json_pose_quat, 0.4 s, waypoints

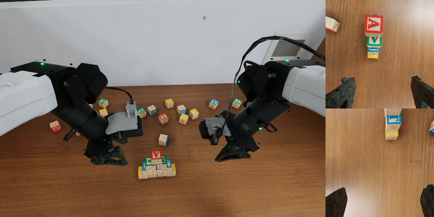R 242 -156 173, -1 48 -88, 100 1 -1, 65. L 243 90 177, -4 -46 -89, -99 -8 8, 65. Camera -6 4 569, 71 -5 -70, -6 -100 1
{"right": {"position": [0.242, -0.156, 0.173], "rotation": [0.179, -0.684, -0.687, -0.169], "gripper": 0.065}, "left": {"position": [0.243, 0.090, 0.177], "rotation": [0.187, 0.721, -0.652, 0.144], "gripper": 0.065}}

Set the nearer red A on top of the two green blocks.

{"right": {"rotation": [0.180, -0.684, -0.687, -0.170], "gripper": 0.066}, "left": {"position": [0.245, 0.096, 0.190], "rotation": [0.180, 0.691, -0.680, 0.166], "gripper": 0.066}}
